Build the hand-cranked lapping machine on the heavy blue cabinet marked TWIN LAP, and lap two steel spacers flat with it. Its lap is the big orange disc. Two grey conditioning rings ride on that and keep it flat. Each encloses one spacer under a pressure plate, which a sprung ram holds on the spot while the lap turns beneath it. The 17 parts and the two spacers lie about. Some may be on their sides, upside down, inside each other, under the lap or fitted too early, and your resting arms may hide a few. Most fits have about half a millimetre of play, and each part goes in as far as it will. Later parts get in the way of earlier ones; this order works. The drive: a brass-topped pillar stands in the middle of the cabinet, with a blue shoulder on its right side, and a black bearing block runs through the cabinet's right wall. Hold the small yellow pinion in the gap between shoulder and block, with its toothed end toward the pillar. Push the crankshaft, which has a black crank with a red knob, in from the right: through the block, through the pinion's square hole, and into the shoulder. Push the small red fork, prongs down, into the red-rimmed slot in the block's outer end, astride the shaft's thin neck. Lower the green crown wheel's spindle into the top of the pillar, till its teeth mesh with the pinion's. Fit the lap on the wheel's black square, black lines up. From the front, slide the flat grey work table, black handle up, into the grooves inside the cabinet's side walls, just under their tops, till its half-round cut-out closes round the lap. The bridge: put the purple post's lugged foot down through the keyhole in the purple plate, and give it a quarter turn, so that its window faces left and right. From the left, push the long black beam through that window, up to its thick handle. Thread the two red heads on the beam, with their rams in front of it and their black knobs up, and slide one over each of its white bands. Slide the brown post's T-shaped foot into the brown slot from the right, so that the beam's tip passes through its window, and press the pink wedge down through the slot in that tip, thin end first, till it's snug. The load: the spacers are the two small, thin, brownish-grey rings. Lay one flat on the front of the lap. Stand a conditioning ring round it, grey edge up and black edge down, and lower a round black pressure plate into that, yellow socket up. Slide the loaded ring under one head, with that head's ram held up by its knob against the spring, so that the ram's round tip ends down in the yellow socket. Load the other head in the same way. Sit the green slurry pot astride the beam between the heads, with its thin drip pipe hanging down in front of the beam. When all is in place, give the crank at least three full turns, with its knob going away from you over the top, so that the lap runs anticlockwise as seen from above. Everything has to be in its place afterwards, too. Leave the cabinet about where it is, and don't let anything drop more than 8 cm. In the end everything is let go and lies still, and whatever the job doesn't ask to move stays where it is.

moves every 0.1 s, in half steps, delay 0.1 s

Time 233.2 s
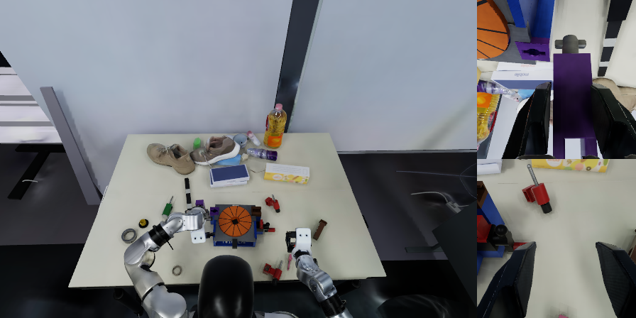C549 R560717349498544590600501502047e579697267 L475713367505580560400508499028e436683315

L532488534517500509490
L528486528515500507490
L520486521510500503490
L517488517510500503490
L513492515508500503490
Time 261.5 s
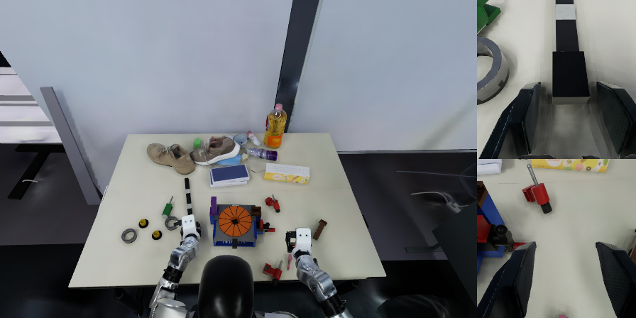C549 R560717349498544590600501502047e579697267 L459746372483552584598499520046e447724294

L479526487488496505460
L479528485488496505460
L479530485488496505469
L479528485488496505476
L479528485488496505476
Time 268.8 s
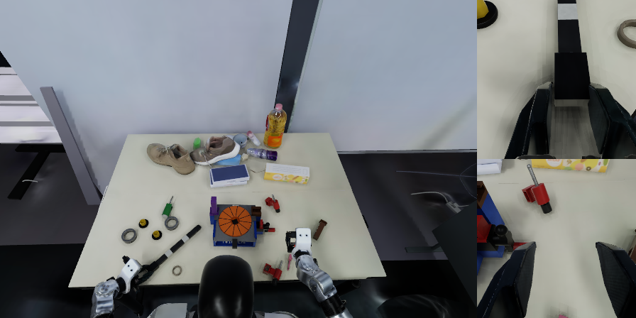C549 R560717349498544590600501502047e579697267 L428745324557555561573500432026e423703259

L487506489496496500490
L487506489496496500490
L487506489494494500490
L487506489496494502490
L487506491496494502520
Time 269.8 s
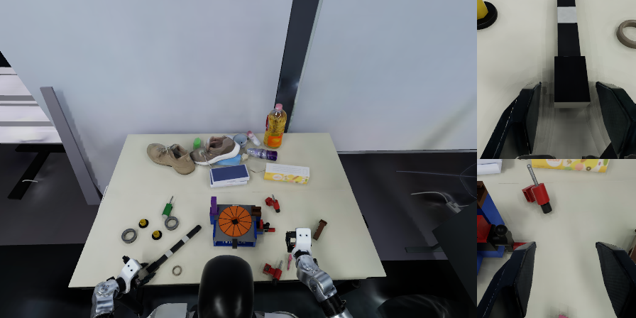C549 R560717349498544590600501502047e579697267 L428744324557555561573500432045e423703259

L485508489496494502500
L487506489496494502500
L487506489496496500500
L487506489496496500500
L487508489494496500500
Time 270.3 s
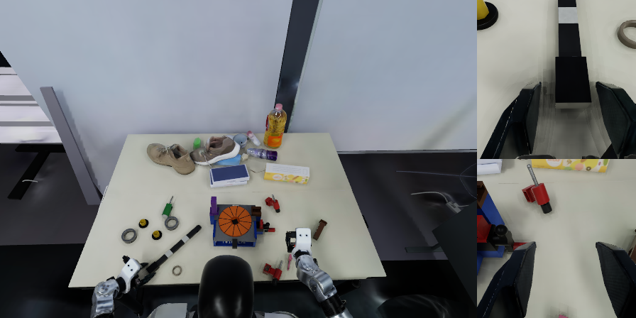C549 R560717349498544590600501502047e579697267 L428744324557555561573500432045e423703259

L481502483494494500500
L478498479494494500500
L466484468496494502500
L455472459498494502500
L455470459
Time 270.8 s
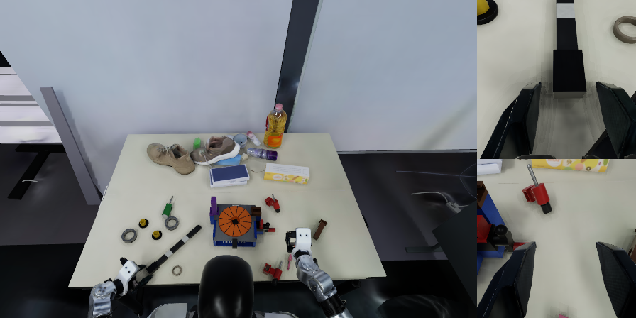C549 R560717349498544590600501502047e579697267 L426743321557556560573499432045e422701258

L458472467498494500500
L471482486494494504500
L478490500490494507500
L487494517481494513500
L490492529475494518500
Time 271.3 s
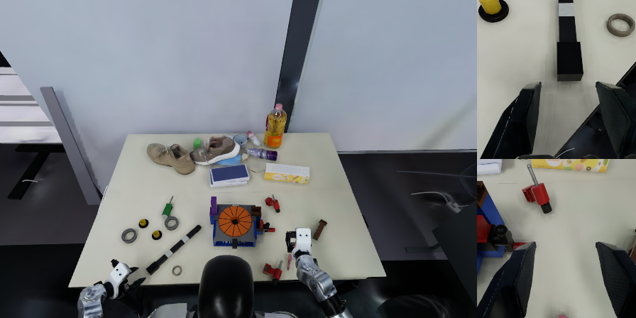C549 R560717349498544590600501502047e579697267 L422738318556558560573500431045e422698256

L494492534468494526500
L494494534464492529500
L494498523462492529500
L491498517462492531500
L490502507462492531500
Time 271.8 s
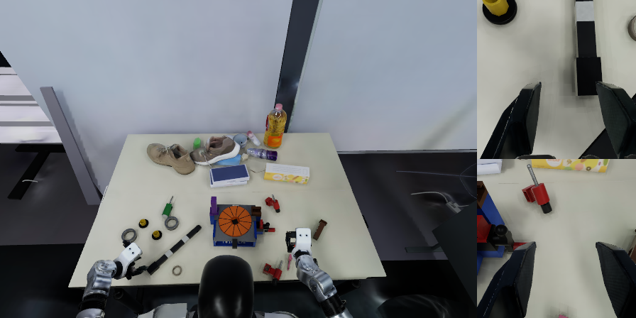C549 R560717349498544590600501502047e579697267 L423736327541581542572500430045e417685267

L490504499460490531500
L491506489462490529500
L495504484466490527500
L494504476475490520500
L494504474483492513500
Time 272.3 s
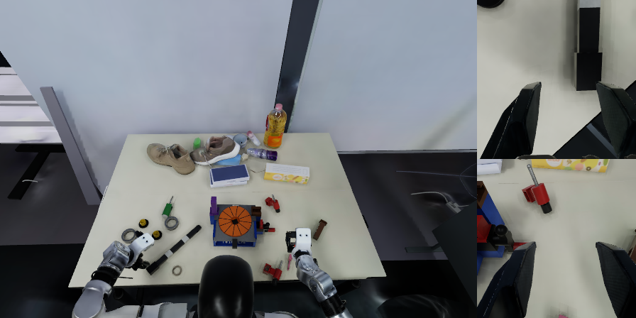C549 R560717349498544590600501502047e579697267 L424735327521596520572498430045e418675278

L494504474490492507500
L489500485495494508500
L487500487498494506500
L487500487498494506500
L487502485498494504500
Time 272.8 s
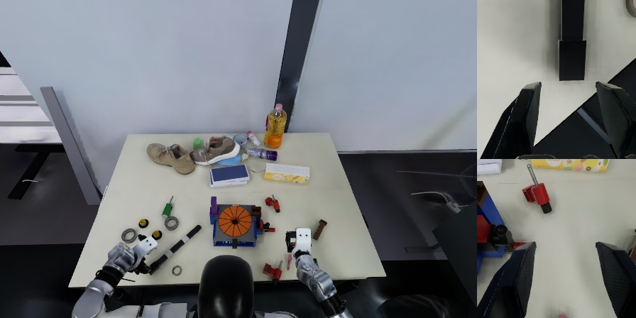C549 R560717349498544590600501502047e579697267 L426736323518597514573496432045e418675278

L487500487498496504500
L485500491
L486498497500496504500
L484500499500494504500
L484500499500494504500
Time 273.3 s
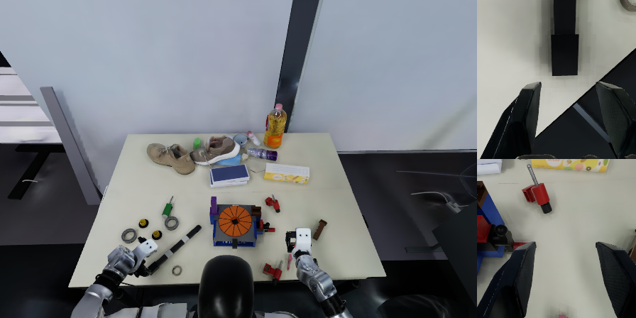C549 R560717349498544590600501502047e579697267 L426736321517598513573496431045e417676276

L484500499500494504500
L484500499500494504500
L486502499500494502500
L484502499500494502500
L484502497500494502500
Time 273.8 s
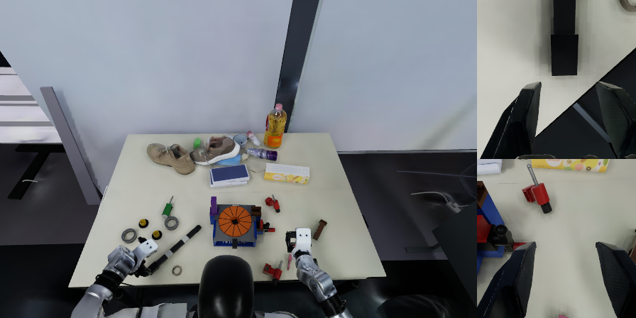C549 R560717349498544590600501502047e579697267 L426736321517598513573496431045e417676276

L486502497498494504500
L484500499498494504500
L486500499498494504500
L488500499
L488500499
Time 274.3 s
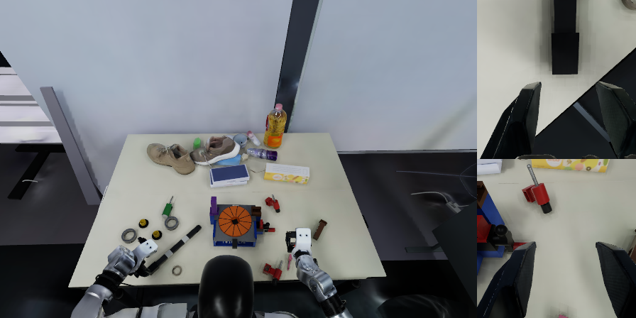C549 R560717349498544590600501502047e579697267 L426736321517598513573497431045e417676276

L488500499
L488500499
L486500501
L488500501
L488500501
L488500499
L488500499
L488500499
L488506503
L490514505502494500500
L495528508502494498500
L495538510502492498500
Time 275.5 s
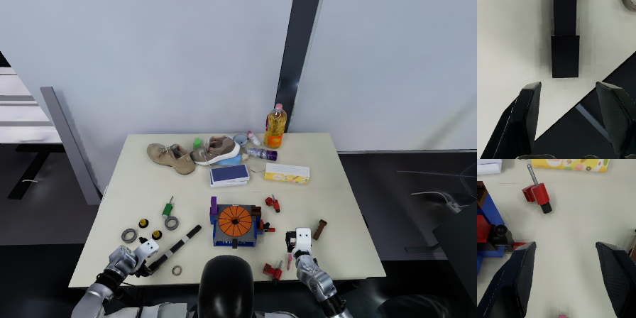C549 R560717349498544590600501502047e579697267 L426737321517598514572498431045e417676277

L494544506500492498500
L494546498498492498500
L490536497496492500500
L485534483492490503500
L478526479490492505500
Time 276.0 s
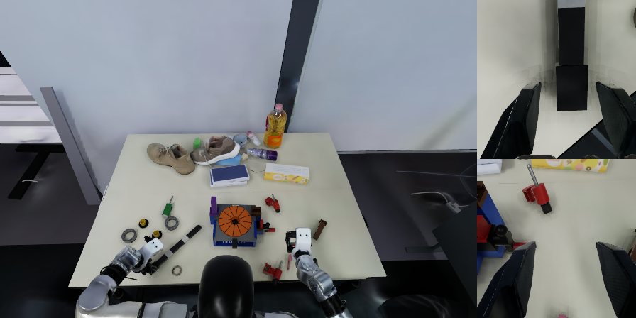C549 R560717349498544590600501502047e579697267 L430743325520596518572498430045e418674281

L477514486494494506500
L482506495496494504460
L484504499498496504460
L484502501500496504470
L482502497498496504475
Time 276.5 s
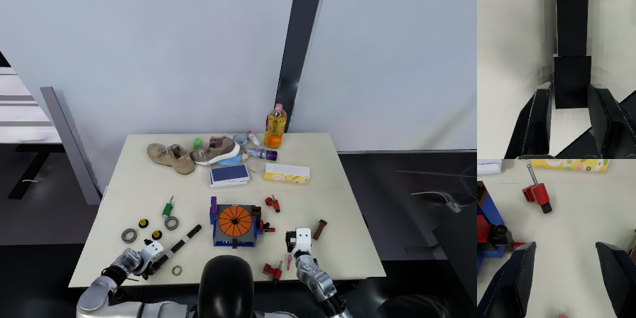C549 R560717349498544590600501502047e579697267 L429746323519597515573496431026e418676281

L484502497498496504475
L482502497498494504475
L482502497498494504490
L484502497498494504490
L484496497498494504490
L482492497498494504490
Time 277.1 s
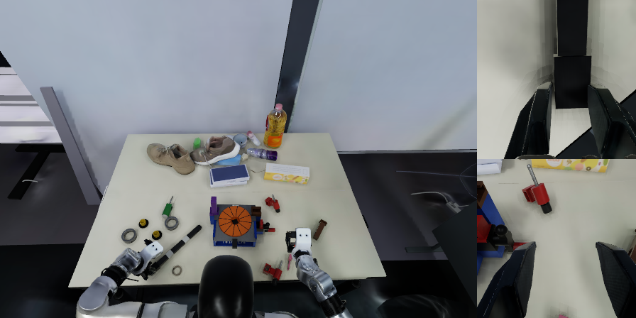C549 R560717349498544590600501502047e579697267 L429746323519597515572496431026e418676281

L484478501500494504490
L488464507
L493452517506496502490
L493450515506496500490e488530469
L483454515508498505490
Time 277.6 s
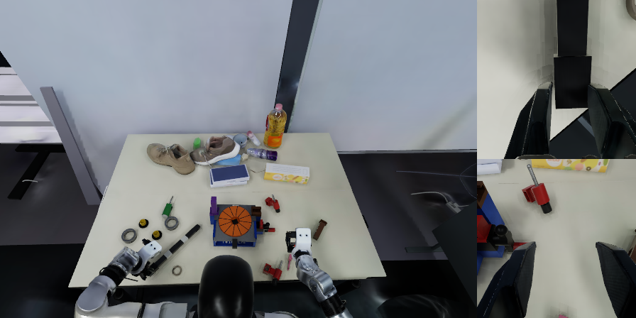C549 R560717349498544590600501502047e579697267 L429741321520597512574493433026e418674280

L483462519507498508490
L484482507502496504490
L484492503500496504490
L486496503
L486500503500494502490
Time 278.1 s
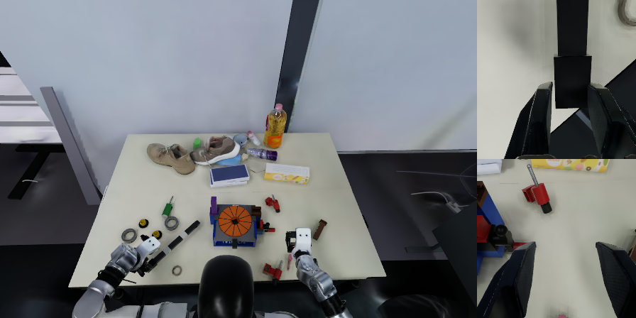C549 R560717349498544590600501502047e579697267 L428736323518597514573496432026e418675278

L486500503500494502490
L486500503
L486498503
L488498503
L488498503
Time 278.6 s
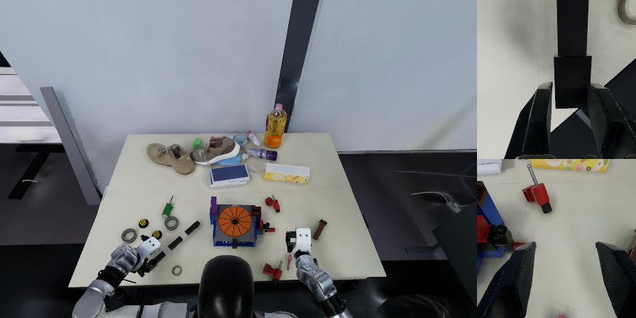C549 R560717349498544590600501502047e579697267 L428736323518597514573496432026e418675278

L488498503502494502490
L488498505
L488498505
L486498503
L488498503
R488500501502496498500 L480492507504498504490
R476498504504492496500 L473486514508500505490
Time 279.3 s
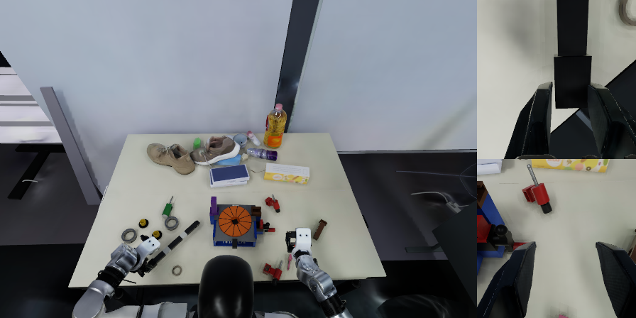C549 R560717349498544590600501502047e579697268 L428736323518597514573496432026e417676278

R446498508507482491500 L456472525517504511490
R429498511509476489500 L444464536525504514490
R440502508507482491500 L450468530521502513490
R438506506505482490505 L450466532523504512490
R430506507505478488505 L448466534523506514490
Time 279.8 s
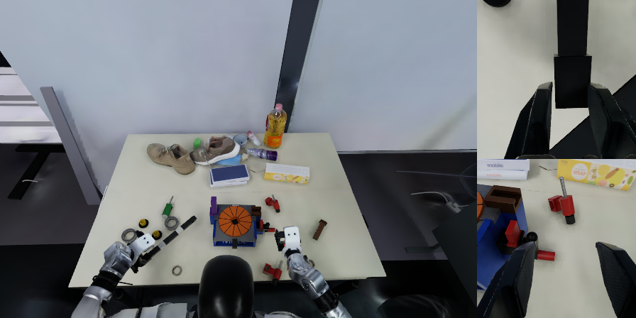C549 R549715351488539592599495515048e578699272 L423732328515596524569507428026e417678275

R417504510509472485500 L443462538527506516490
R416508508507472485500 L447462538527506516490
R414508508509474485500 L450466536529506514490
R414506508509474485500 L454468533527506514490
R414508508509474485505 L458470535529506516490
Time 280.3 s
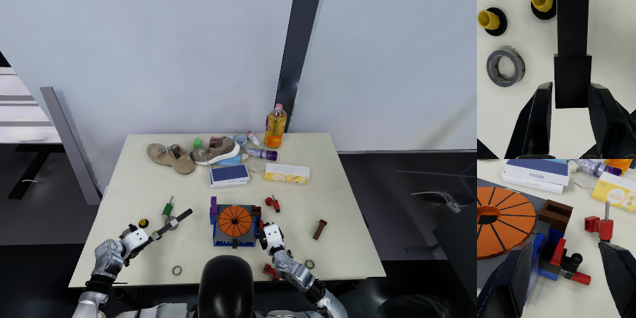C549 R531714354474533591593485533051e574703282 L415725335511591541561526425026e417679273

R416506508509474483505 L463470537529506516490
R417508510509474483500 L467472536529506516490
R416508508509472483500 L468474534529506516490
R417506510509472483500 L470478532527506514490
R417504510509474483500 L470478532527506514490
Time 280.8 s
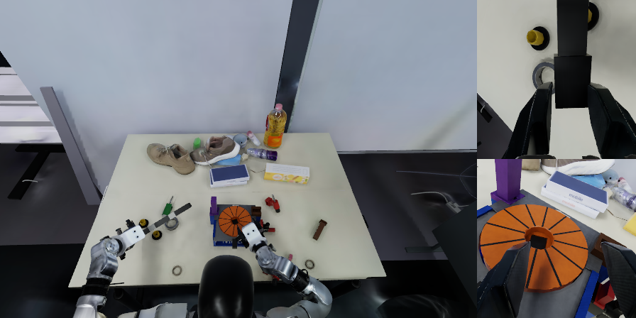C549 R512714357458529586583473549056e567707293 L412720343507581558551547428026e416681272

R415504510509474485500 L470478532527508514490
R417506510511474485500 L472480530527506514490
R417502512511472485500 L472482530527506514490
R415500512513472485500 L472478534531508516490
R415498512513472485500 L469476538533510518490
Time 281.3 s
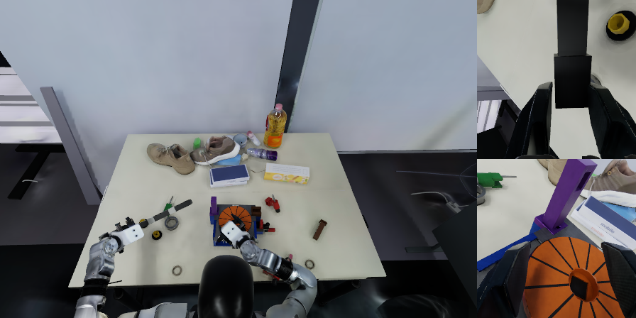C549 R496714359446528579570463561056e559706303 L410717350507570571541563434026e416683272

R440502508509482489500 L472484526525506514490
R456498507507488491500 L472484528527506514490
R464496505508488493500 L472480534531508516490
R472492502506490496500 L471478540537510519490
R486494501504494498500 L473484538535512520490
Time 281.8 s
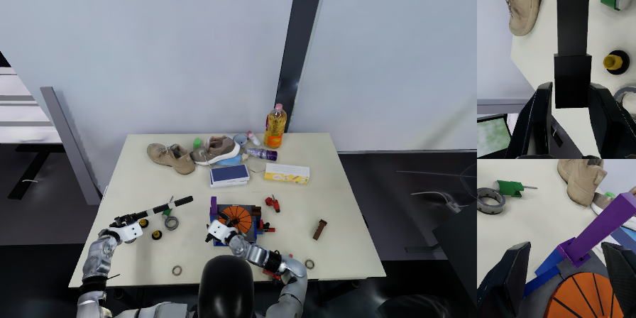C549 R483714361437528572557454568056e552704309 L408711360509549587526583451026e417687276

R490492499 L480492535535512520490
R490490499 L484498535533512520490
R490490499 L496504534534512522490
R492490499 L505506536534512522490
R492490499 L512516527527510518490
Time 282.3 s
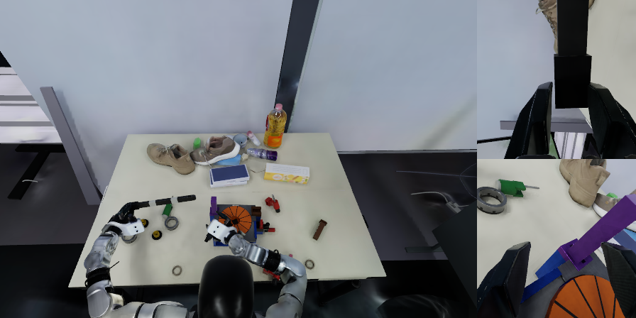C549 R482715361437529572556454569056e551704309 L408708369515525596511596474026e418693284

R492490499 L510512521523506516490
R492490499 L507514514517504513490
R492490499 L501508508511500507490
R492490499 L498504504508498503490
R492490499 L498502502506498504490
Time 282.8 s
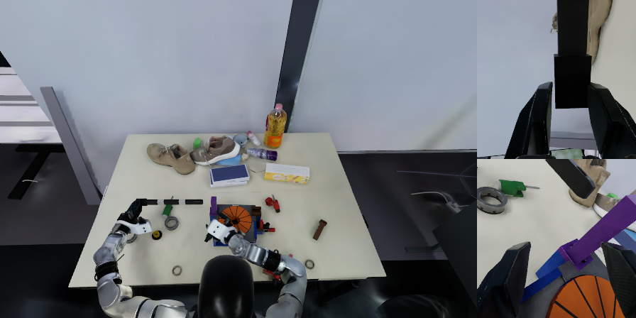C549 R482715361436529571556454569056e551704309 L414710375522510597499600490026e421697291

R492490499 L502502504508498503490
R494492498 L502502504506498504490
R496494498 L500498504506498502490
R498496498 L498498500
L500498500
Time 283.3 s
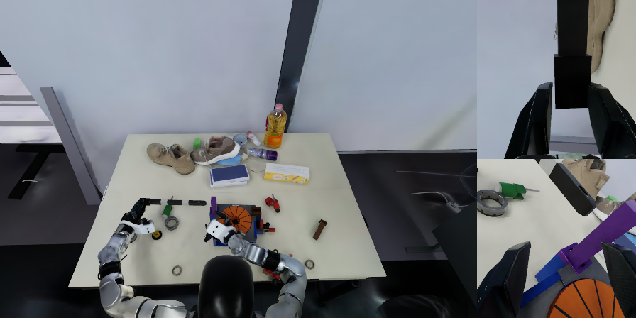C549 R482714361436528571556453568056e551704310 L417711376524507597496600494026e422698291

L496494500
L490492501504496498490
L484494499504494496490
L484494499504494498490
L484494499502494498490
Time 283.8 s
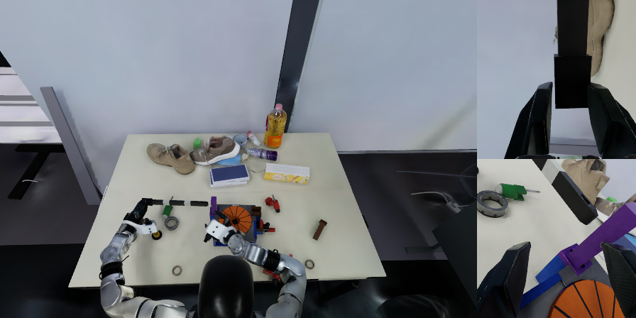C549 R481714361436528571555453569056e551704310 L419711376525506597495600495026e422699291

L484494497502494498490
L486494497
L484494497
L484492499502494498490
L482494499502494498490
